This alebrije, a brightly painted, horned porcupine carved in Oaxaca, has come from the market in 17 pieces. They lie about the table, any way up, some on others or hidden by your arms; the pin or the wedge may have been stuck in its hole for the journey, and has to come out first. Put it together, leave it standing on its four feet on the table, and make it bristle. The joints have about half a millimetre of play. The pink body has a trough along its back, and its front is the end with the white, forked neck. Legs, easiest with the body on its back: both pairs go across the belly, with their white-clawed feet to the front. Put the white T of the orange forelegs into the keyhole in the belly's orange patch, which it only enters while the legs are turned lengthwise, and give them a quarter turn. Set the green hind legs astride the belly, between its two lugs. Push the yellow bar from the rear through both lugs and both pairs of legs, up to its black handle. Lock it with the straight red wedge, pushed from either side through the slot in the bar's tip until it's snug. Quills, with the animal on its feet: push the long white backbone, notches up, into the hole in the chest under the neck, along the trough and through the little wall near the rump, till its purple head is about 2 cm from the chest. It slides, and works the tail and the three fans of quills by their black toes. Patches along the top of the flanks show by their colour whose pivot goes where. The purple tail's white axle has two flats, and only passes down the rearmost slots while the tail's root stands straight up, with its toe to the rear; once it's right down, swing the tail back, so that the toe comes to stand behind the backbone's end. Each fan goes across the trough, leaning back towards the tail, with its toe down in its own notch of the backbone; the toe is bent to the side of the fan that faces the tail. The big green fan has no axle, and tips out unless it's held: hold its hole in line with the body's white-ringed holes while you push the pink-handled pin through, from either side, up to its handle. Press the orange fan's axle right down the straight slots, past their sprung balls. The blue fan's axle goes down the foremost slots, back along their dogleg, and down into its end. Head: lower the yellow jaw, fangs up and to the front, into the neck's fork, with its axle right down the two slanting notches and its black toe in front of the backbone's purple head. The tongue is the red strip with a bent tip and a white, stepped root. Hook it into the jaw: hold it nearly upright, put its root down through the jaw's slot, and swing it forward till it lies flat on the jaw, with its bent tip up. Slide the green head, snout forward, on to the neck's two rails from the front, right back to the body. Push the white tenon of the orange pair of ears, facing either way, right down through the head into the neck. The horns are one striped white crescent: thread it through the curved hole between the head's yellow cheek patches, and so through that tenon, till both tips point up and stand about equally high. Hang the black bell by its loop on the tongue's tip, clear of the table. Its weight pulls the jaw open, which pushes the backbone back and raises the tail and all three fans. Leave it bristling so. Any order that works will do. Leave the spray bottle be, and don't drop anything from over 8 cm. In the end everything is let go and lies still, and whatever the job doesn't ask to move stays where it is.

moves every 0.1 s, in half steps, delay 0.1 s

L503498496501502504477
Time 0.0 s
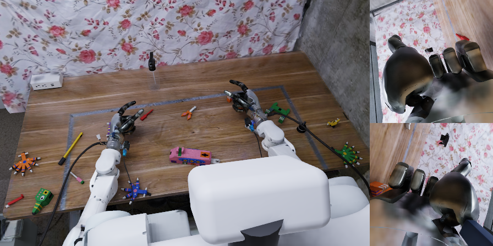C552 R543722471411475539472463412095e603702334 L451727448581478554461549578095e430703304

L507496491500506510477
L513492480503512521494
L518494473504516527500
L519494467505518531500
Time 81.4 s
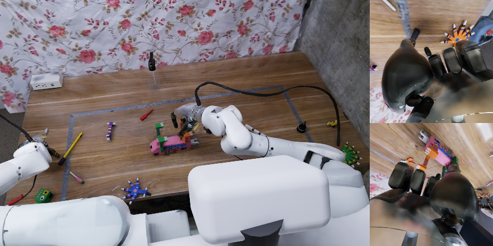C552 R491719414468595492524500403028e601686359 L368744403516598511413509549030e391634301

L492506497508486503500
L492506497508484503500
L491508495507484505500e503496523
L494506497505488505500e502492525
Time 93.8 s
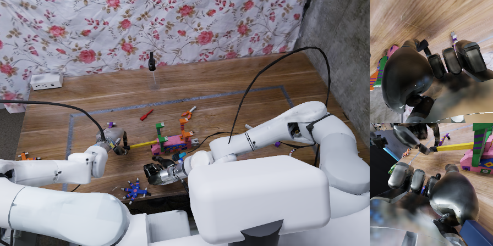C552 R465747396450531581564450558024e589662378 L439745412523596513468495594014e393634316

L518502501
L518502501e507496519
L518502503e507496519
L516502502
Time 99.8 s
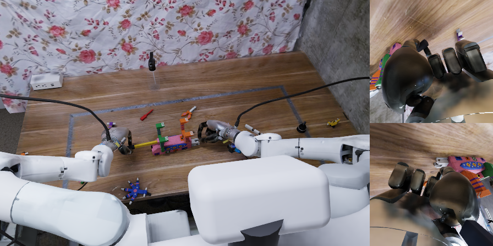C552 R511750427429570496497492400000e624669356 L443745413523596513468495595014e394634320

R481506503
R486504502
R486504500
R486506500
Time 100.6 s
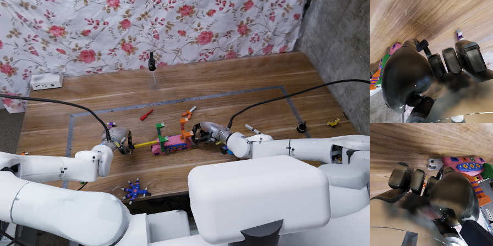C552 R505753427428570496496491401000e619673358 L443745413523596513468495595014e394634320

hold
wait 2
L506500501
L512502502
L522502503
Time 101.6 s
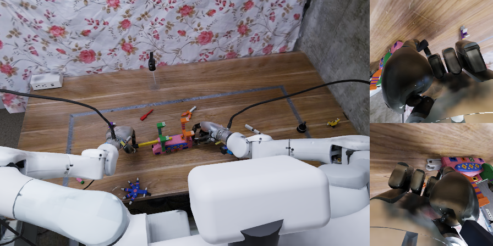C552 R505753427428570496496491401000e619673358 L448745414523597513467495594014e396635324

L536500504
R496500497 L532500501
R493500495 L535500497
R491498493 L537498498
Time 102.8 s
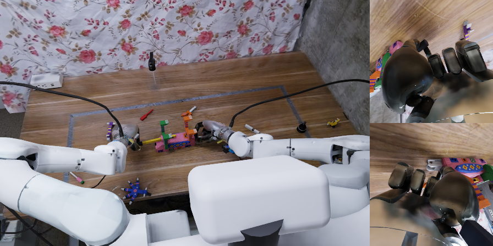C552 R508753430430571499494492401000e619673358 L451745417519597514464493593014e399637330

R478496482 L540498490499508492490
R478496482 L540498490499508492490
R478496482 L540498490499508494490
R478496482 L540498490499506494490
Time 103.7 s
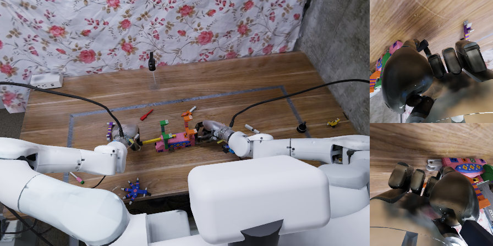C552 R508753430430571499494492401000e619673358 L451745417519597515464493593014e399637330

R478496482 L540498490499508492490
R478496482 L538498492499506494490
R478496482 L536498491499506494490
R478496482 L531498493499506494490
R478496482 L527498494499504496490
R478496482 L523500495
R478496482 L519500497500504498490
R478496482 L515500496
R478496482 L512500498500502498490
R478496482 L514500498
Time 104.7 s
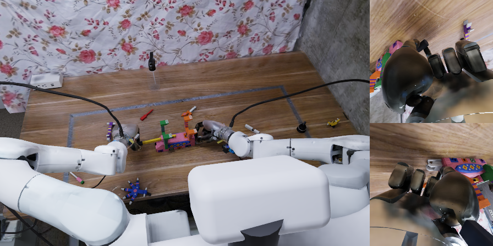C552 R508753430430571499494492401000e619673358 L451745417518597515464492593014e399637330

R478496482 L500500500500500500490
R478496482
R478496482
R478496482
R478496482 L500498500498502500490
R478496482 L498498500494504501490
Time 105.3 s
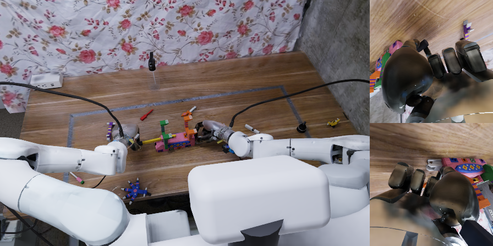C552 R508753429430571499494492401000e619673358 L451745418518597515464493593014e399637330

R480496485 L498498500494506501490
R482496487 L498496502494506501490
R487496490 L502496500
R489496492 L504496501
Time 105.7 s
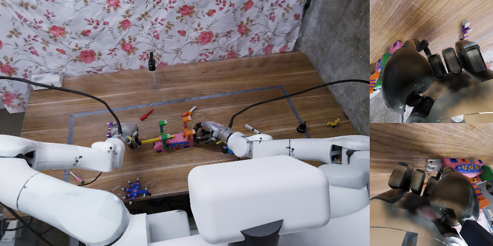C552 R507753428429570497495491401000e619673358 L449745418517598510467496594014e399634330

R493498493 L506498499
R493498495 L508498499
R493498495 L508498499
R493498495 L508498499
R495498495 L508498499
R495498495 L508498499
R493498495 L508498499
R493498495 L506500499
R495498495 L506500499
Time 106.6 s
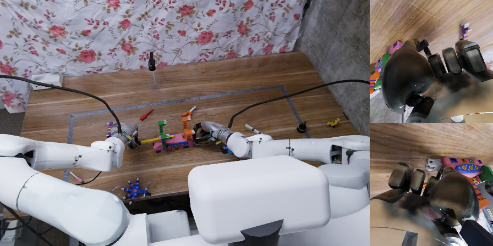C552 R506753428429570497495491401000e619673358 L449745418517598510467496594014e399634330

R495498495 L504500499
R494496497
R494496497
R494498497 L506498501
R494498497 L510500502
R494496497 L514500504
R494496497 L518500503
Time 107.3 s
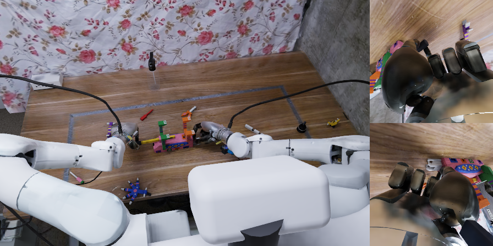C552 R506753428429570497495491401000e619673358 L450745418517598510467496594014e399634331

R494498497 L522500503
R495498495 L526498502
R493496495 L500500500500500500490
R491496495 L500500500
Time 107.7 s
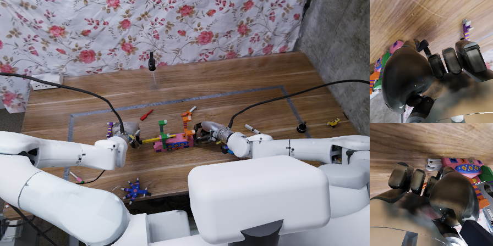C552 R507753428429570497495491401000e619673358 L451745419516598510466496594014e400634332

R491496493
R491496495
R491496495
R491496495 L500498502
R491496495 L498498502498502500490
R491496495 L495498503498504500490
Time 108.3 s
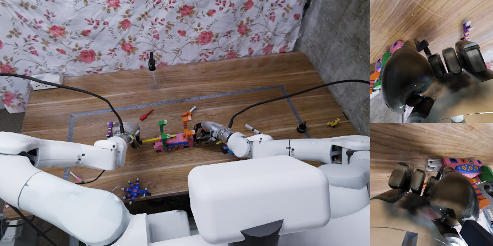C552 R507754428429570497495491401000e619673358 L451745419516598510467496594014e400634332

R491496495 L495498503498504498490
R491496495 L495498503
R493496495 L496498501
R492496497
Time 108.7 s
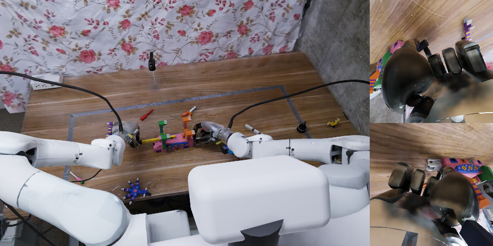C552 R506753428429570497495491401000e619673358 L450745419517598508469498595014e400633331

R492496497
R492496497
R492496497
R492496497
R494498497
R494498497
R496498497
R496498497
hold
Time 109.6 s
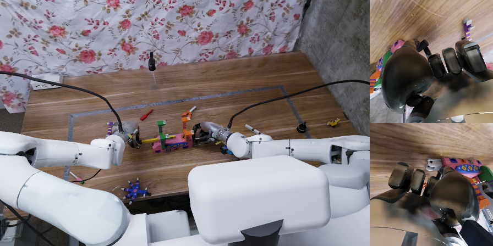C552 R506753427429570496496491401000e619673358 L450745419518598508469498595014e399633331

L500500502
L504500503
L510500502
L514500502
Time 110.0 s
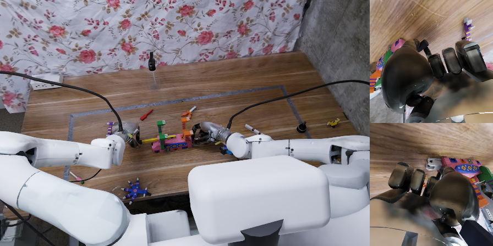C552 R505753427428570496496491401000e619673358 L451745419517598508469498595014e400633331

L518500503
L522500501
L524500502
L524500502
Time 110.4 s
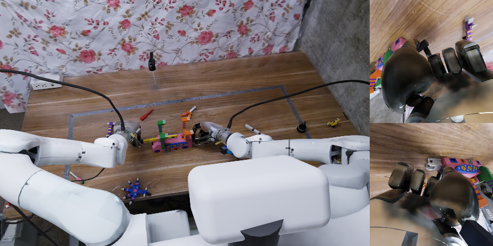C552 R505753427428570497496491401000e619673358 L453745419517598508468498595013e400634333

L516502500
L510504500
L512504502
L512502502
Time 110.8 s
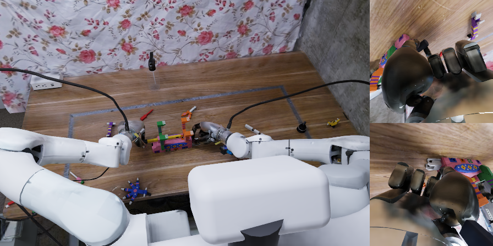C552 R505753427428570496496491401000e619673358 L456745420518598508469498595013e402634335

L514502502
L514502502
L514502502
L514502502
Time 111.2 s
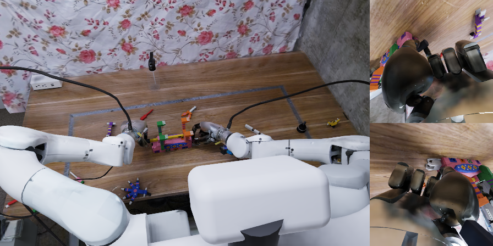C552 R505753427428570496496491401000e619673358 L459745420518598508469498595013e403635336

L514504502
L514504502
L514504500
L514504500
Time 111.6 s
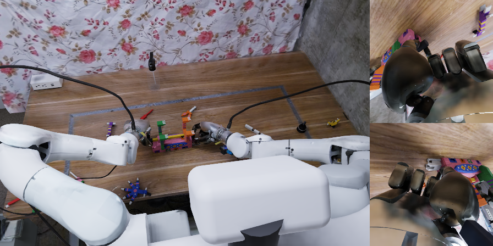C552 R505753427428570496496491401000e619673358 L462745421518598509469497595013e404636338

L514504500
L516504500
L518504501
L520504499
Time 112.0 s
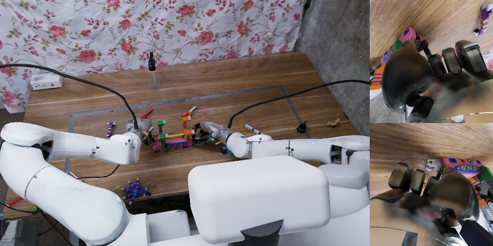C552 R506753427429570497496491401000e619673358 L463745422517598509468497595013e405636340

R496498497 L522504499
R494498497 L500500500500500500490
R493498495 L500500500
R493496495
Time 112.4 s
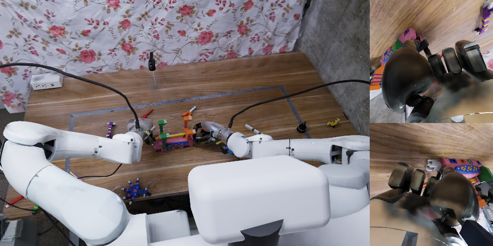C552 R506753428429570497495491401000e619673358 L464745422516598509468497595013e406637341

R493496495
R493496495
R493496495 L500500500
R492496497 L498500500
R492496497 L496500499
R492498497 L494500499498500502490
R494498497 L494500499
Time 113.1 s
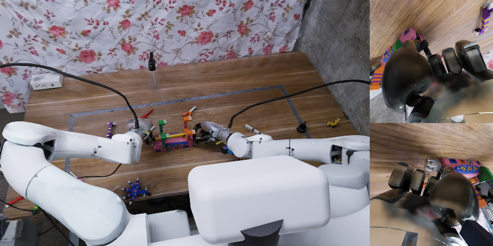C552 R506753428429570497495491401000e619673358 L464745422517598508468497595013e406637340

R494498497 L496500499
R496498497
hold
L496502501
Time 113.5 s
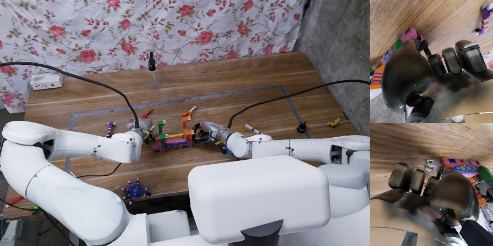C552 R505753427428570496496491401000e619673358 L464745422516598508468498595013e406636341

L496500501
L496500501
L494500501
L494500501
L496502501
L496502501
L496500501
L494500501
L494502501
L494502501
L494500501
L494500501
L494502501
L496502501
L494500501
L494500501
L494502501
L496502501
L494500501
L494500501
L498502502
L502502502
L506500503
L507500505
L509502505
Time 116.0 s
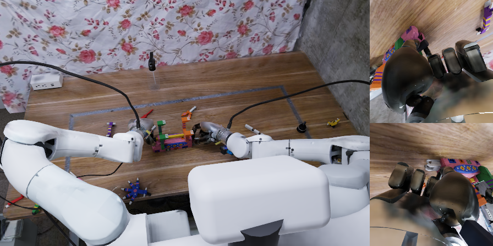C552 R505753427428570496496491401000e619673358 L465745422516598507468498595013e406636341

L511502506
L511502506
L509502505
L510502504
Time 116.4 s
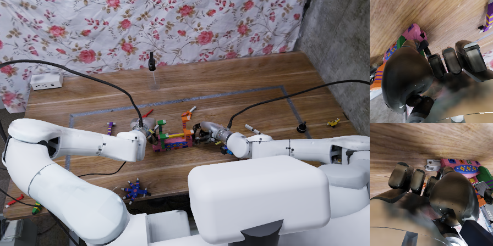C552 R506753427429570497496491401000e619673358 L467745423516598508468498595013e408637343

R496498497 L512502502
R494498497 L500500500
R494498497 L500500500
R494498497
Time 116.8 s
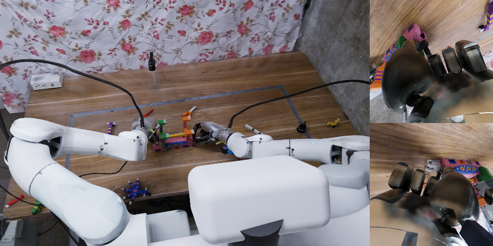C552 R506753428429570497495491401000e619673358 L468745423516598508468498595013e408637344

R494498497
R494498497
R494498497 L500500500500500500524
R494498497 L500500500500500500524
R494498497 L500500500500500500516
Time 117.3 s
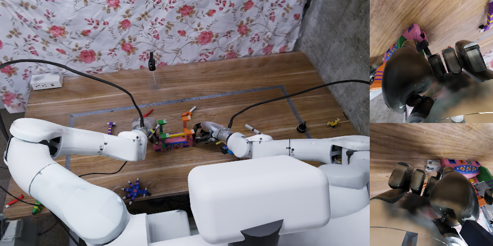C552 R506753427429570497496491401000e619673358 L468745423516598508468498595022e408637343

hold
L496500501
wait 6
R508498501 L498496500
R514494502 L498490500
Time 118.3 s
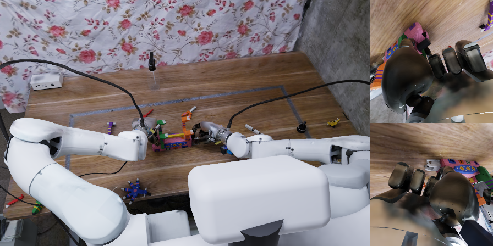C552 R505753427428570496496491401000e619673357 L468745423516598508468498595031e408637343

R531480507 L494476497
R545468511 L491464495
R550440516504494501540 L475452494
R546420515506488501540 L462446494
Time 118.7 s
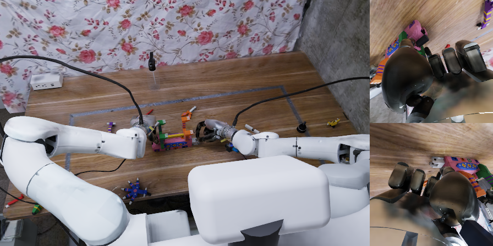C552 R511748427428570495497490401007e624669356 L467740422516598507468498595031e406634341

R539414520508488499540 L454454495
R529420519508488499528 L454460497
R524426514506486501517 L453468493
R517454511504492501506 L470478495
